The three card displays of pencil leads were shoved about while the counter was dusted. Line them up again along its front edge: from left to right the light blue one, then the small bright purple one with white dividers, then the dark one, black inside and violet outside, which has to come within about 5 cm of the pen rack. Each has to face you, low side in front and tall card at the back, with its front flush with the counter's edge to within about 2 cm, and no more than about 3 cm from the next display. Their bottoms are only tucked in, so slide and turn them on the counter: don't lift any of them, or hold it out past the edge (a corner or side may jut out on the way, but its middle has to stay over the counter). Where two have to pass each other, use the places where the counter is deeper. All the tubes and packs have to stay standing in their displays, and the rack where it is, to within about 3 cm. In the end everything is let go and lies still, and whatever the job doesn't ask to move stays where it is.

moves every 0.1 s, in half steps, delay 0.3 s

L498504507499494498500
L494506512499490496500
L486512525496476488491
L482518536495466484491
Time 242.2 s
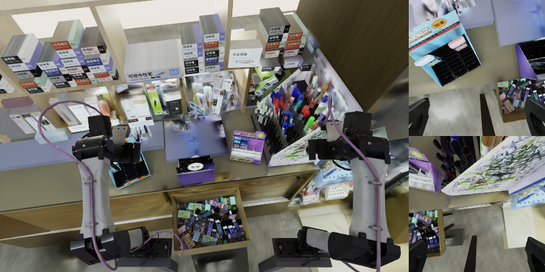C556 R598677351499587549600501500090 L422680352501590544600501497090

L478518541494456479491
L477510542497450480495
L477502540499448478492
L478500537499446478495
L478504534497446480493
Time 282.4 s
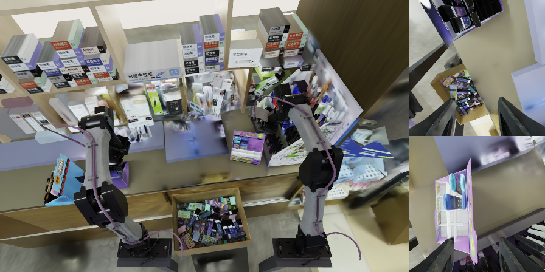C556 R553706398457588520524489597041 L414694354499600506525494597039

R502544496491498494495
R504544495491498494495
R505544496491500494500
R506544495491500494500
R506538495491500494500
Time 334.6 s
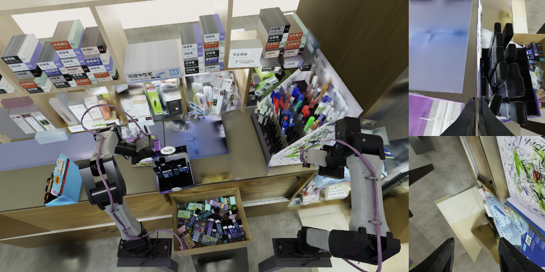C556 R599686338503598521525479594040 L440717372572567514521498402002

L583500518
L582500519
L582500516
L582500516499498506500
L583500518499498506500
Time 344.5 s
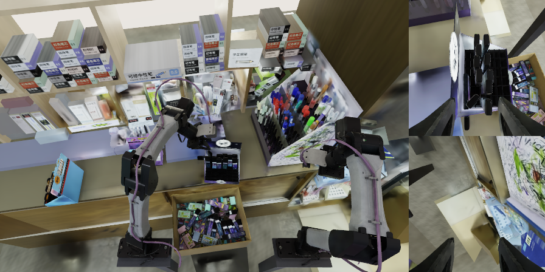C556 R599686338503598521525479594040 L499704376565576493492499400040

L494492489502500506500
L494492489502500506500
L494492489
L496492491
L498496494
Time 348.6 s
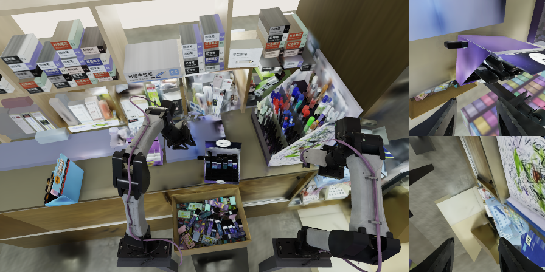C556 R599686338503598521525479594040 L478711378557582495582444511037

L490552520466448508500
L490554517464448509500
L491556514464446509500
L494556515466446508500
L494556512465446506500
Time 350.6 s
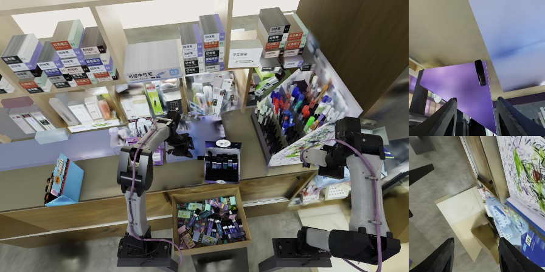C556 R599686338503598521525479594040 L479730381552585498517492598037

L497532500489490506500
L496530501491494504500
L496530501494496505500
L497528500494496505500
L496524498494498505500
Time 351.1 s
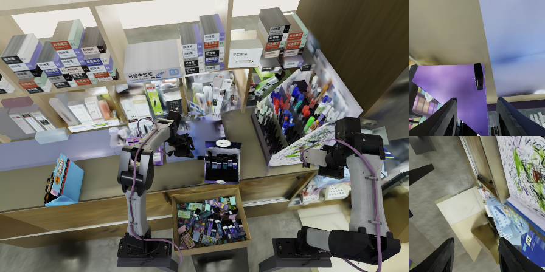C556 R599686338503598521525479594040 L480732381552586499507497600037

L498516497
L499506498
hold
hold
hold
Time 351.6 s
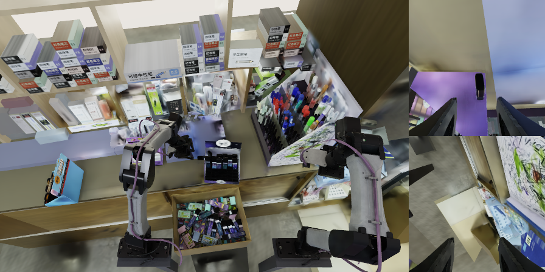C556 R599686338503598521525479594040 L479736381550587497505500600037

L503500500500500500495
L504504499500500500495
L511510502500500500495
L517518502
L524526505
L523526508
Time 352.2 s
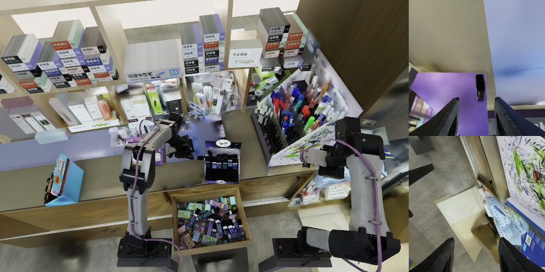C556 R599686338503598521525479594040 L480736381550587497505501600032

L520524507
L513516508
L509516506
L508516504
L507520502
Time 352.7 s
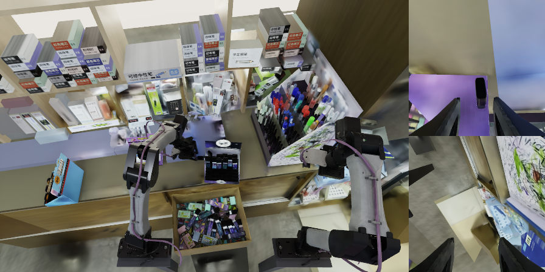C556 R599686338503598521525479594040 L484740381549587496506501600031

L507520502
L507520502502500499495
L507518502502500499495
L504514502502500499492
L503510500502500499492
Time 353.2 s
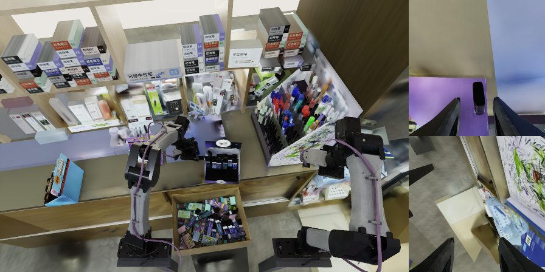C556 R599686338503598521525479594040 L485742382550587496506501600030

L501506502502500499492
L500506500500500500492
L501504502500500500492
L501504502500500500494
L501502502500500500495
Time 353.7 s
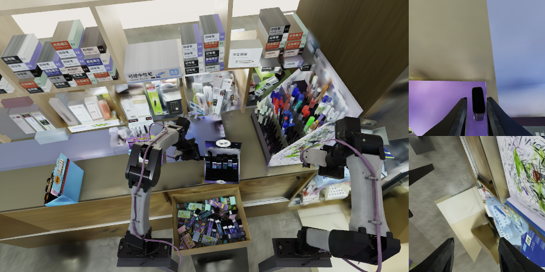C556 R599686338503598521525479594040 L486743382550587497506500600016

L501502502500500500495
L501502502500500500495
L501502502500500500506
hold
hold
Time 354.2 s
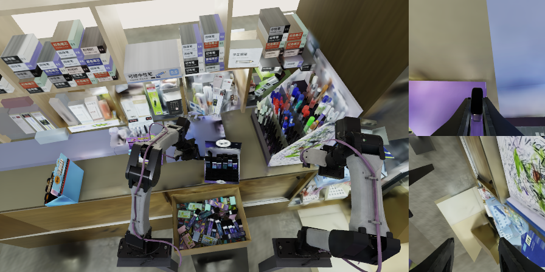C556 R599686338503598521525479594040 L486744382550587497506501600010

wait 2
L498502501
L496500501
L487498502501500502500
L480494503
L474494502501500504500
L470492500502500506500
L467492500500500507500
L463490500500500507500
L462488499500500507500
L462488499502500509500
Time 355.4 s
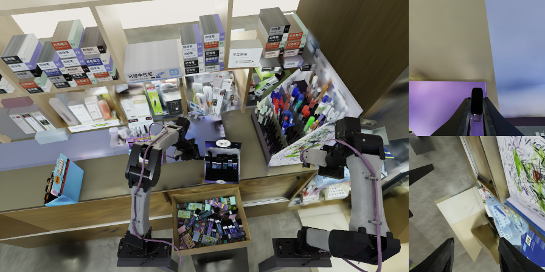C556 R599686338503598521525479594040 L486744382550587497506500600010

L463486498502500509500
L464486499502500509500
L466486498500500510500
L468486497500500510500
L470486497502500509500
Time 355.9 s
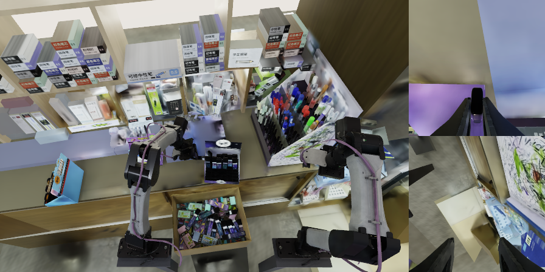C556 R599686338503598521525479594040 L484744382550587497506501600011

L473488498500500507500
L475488496500500507500
L475488496500500507500
L483488498
L489488498
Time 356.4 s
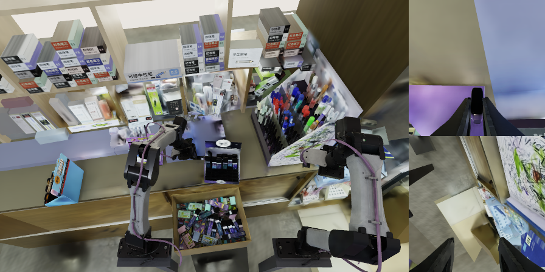C556 R599686338503598521525479594040 L482743382548587496506501600011

L496490501
L501490502
L504492502
L507492502
L507494502
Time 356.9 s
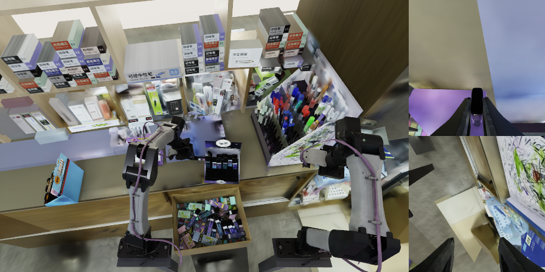C556 R599686338503598521525479594040 L479743381545589496506502600011

L507494502
L508494504
L507494502
L507494502
L505496504
L505496504
L505496504
L505496504
L505496504
L505496504
L505496504
L504498502
L504498502
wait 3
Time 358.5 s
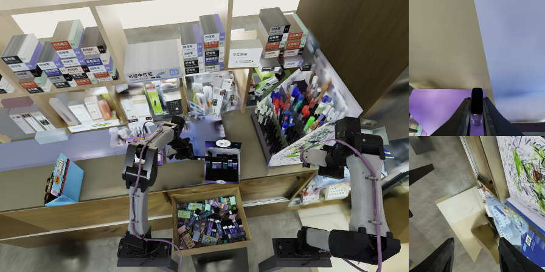C556 R599686338503598521525479594040 L479742382545589497506501600011

hold
L489498496499500506500
L481498492498498514500
L467486490496498528500
L453476488496498541500
L446464488495498554500
L444458482496498561500
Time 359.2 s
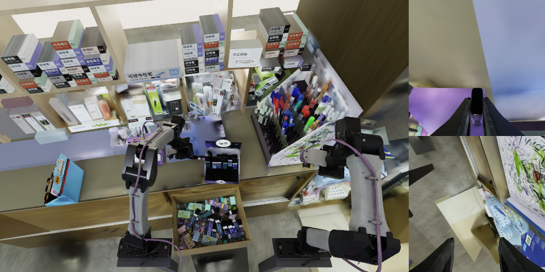C556 R599686338503598521525479594040 L478742382544590497506500600011

L446458481494496565500
L446460478495496566500
L443462478494496569500
L442470479493496570500
L441480482491498564500
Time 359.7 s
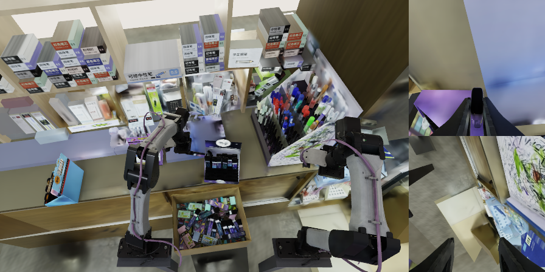C556 R599686338503598521525479594040 L474731384520598500506498600011

L441492482488500561500
L444494482489512556500
L451486484490524550500
L459478486492536546500
L466476488493548540500
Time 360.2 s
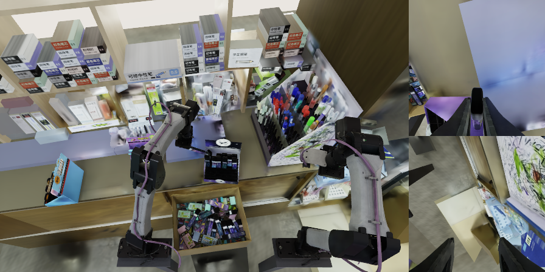C556 R599686338503598521525479594040 L470719384491599506508495600011

L470480487494552539500
L472474489498554537500
L476466491502556536500
L479460496508556534500
L486464501511558532500
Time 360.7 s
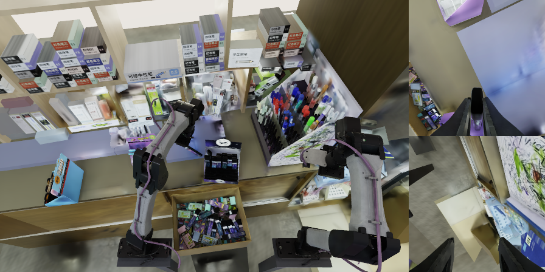C556 R599686338503598521525479594040 L467713383476596511530496595011

L489472506510558530500
L493476510512558529500
L495478514513556528500
L498480511515556526500
L501478512515558524500
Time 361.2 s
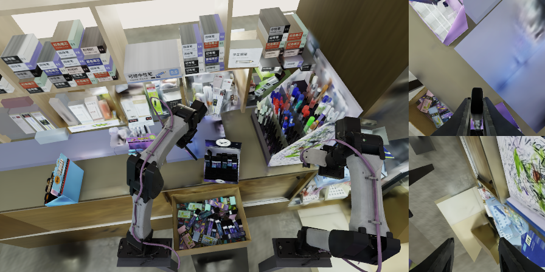C556 R599686338503598521525479594040 L467705381472593526561496580011

L502478513517558522500
L505478516518558521500
L508480517518556521500
L512482516519558518500
L516484515519558518500
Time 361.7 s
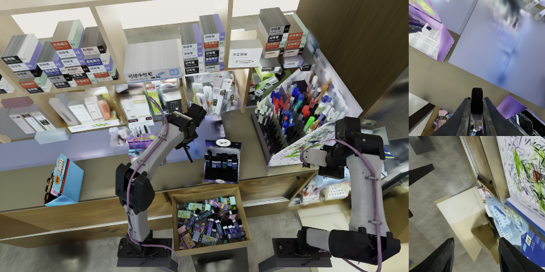C556 R599686338503598521525479594040 L468700379477588541584497554011

L520486513518558514500
L522484513518558511500
L527486512519558508500
L530488513519558508500
L530488513519558506500
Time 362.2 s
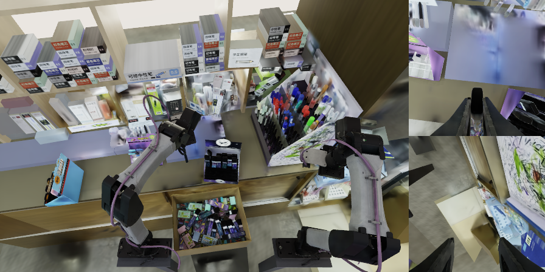C556 R599686338503598521525479594040 L470695379489583555598498522011

L531488514518558504500
L530488513518558504500
L534488512518558501500
L536490508518558501500
L538492507519558498500
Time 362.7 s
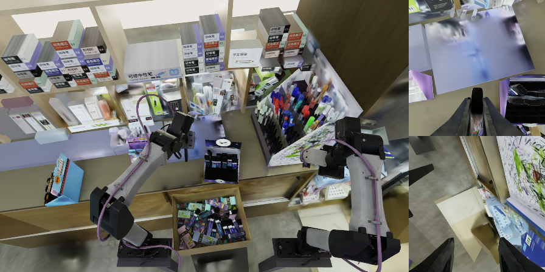C556 R599686338503598521525479594040 L474692377510578561599499487011

L538492507519560498500
L539494506519560496500
L541494504519560496500
L542496503518560494500
L543496500518560491500
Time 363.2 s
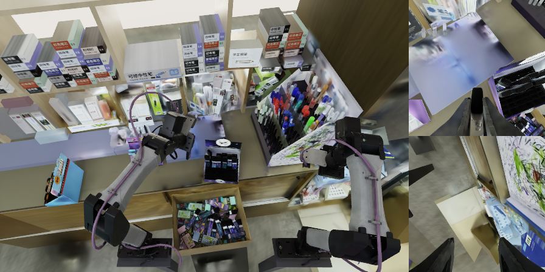C556 R599686338503598521525479594040 L479690376532574560589499454011

L544500502517560490500
L547506500516560491500
L550512500513560490500
L553514500511560492500
L551508502510560490500
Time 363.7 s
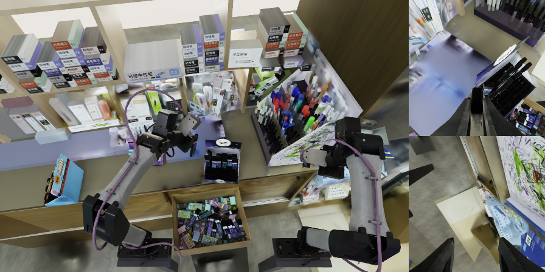C556 R599686338503598521525479594040 L484687375555567550568499427011

L550502500510560487500
L548504494508560487500
L547510490506560488500
L543516488503560488500
L538516487502556489500
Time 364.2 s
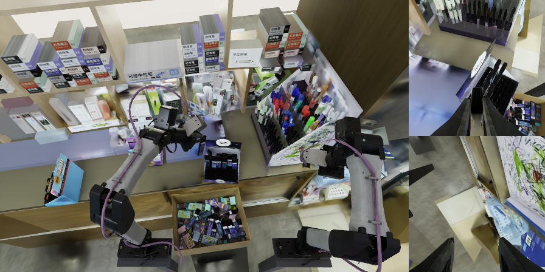C556 R599686338503598521525479594040 L493687374573561531540499408011

L527518490500542490500
L521522492498536491500
L520526493497530492500
L520526500497530492500
L516530501495524494500
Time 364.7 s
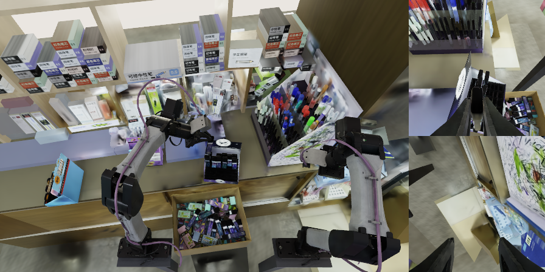C556 R599686338503598521525479594040 L500686373583556508510500400011

L514528505496518495500
L513528508495514496500
L512524509496510495500
L509524508495508496500
L508526504493506498500
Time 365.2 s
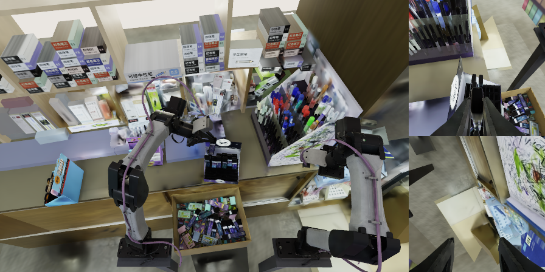C556 R599686338503598521525479595040 L502687372584554498497501400011

L506524505494504499500
L508524507494504499500
L508524507496504498500
L506522505
L502514503
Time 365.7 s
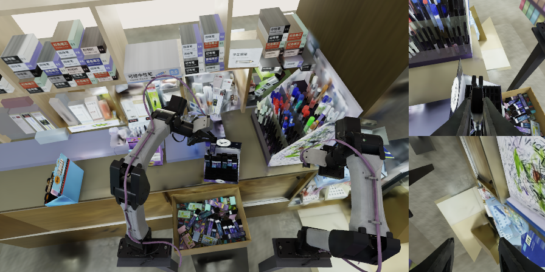C556 R599686338503598521525479595040 L503687373585553496494501400011

L501504502
hold
hold
hold
hold
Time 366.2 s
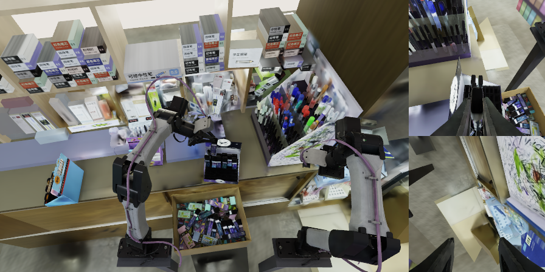C556 R599686338503598521525479595040 L504690373585552493493499400011

L501500502499500496500
L500496503501502492500
L495496504501502484500
L489496506500502477500
L483496508500502473500
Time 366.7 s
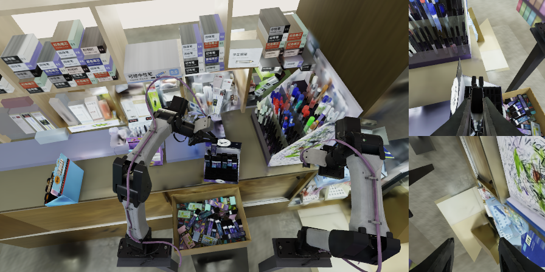C556 R599686338503598521525479595040 L504689374586551493492500400011

L480490510503504468500
L482484509505504466500
L482486506506504468500
L488486504505504476500
L490486503506504481500
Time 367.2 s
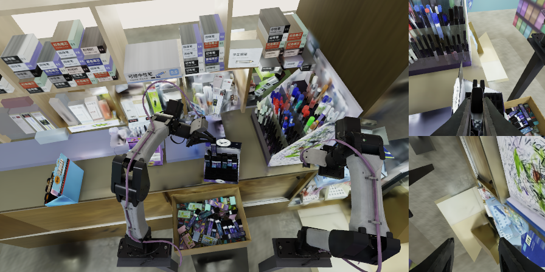C556 R599686338503598521525479595040 L502692375592539492491499400011

L491488502502502483500
L488500501499502486500
L487508500496500491500
L488504501495498494500
L492506499495498496500
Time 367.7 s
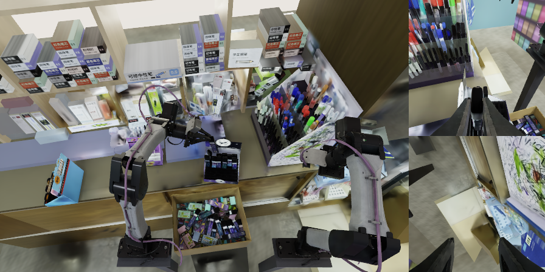C556 R599686338503598521525479595040 L499692376596526491490503401011

L494504499495498496500
L494498499
L494496499
L494496499
L496498498
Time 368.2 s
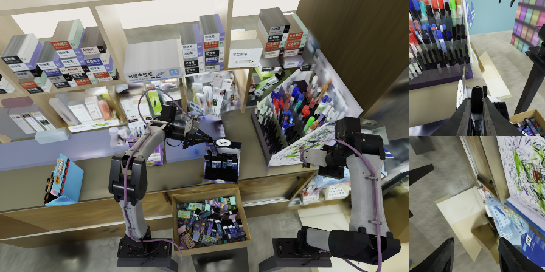C556 R599686338503598521525479595040 L498693376597523490490503401011

L496498498
L498496497
L499492498
L499492498
L500492497
